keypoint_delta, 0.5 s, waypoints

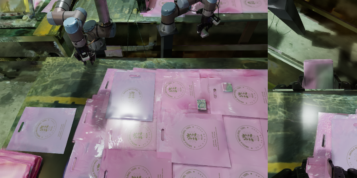R -393 885 825, 0 100 0, 99 0 -12, 43. L 440 1052 1219, 0 100 0, 93 0 38, 57. Camera 1162, -9 82 56, 99 11 0

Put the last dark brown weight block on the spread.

R500500500495500500504500500 L409502300466500477535500525
